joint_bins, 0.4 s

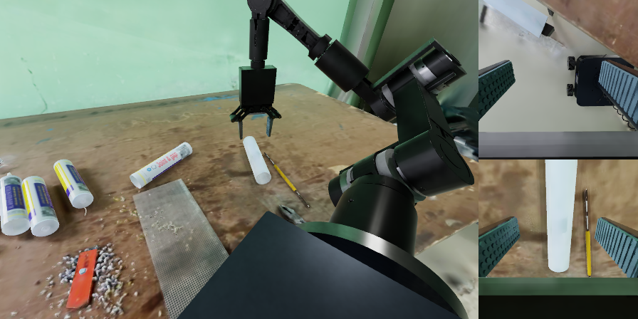R joints 34 16 -85 97 124 55, 398 -529 104, 0 0 -100, -67 -74 0, 81. L joints -41 24 -90 70 -126 150, 372 431 140, 1 -2 -100, -1 -100 2, 84. Torso joints 27. Base. Head -52 35. Camera 83 -43 435, 49 -64 -59, -79 -61 0

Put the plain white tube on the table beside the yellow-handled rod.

120 116 115 126 120 129 255 128 128 128 128 128 128 255 128 128 128 128 128 128
